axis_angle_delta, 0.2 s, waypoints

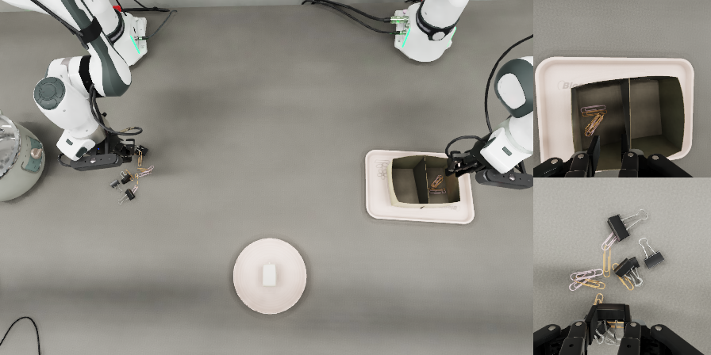R 422 -436 69, 1 2 -100, 12 -99 -2, 31. L 506 494 144, 2 -23 -97, -6 -97 23, 27. Camera 835 42 1035, -34 -4 -94, -1 100 -4

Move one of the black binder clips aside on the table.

right position: 0.1 -0.2 -0.2; rotation: -0.94 0.09 -0.31 1.6; gripper: 0.0
left position: -0.2 0.4 -0.4; rotation: 0.50 0.84 0.22 2.1; gripper: 2.6
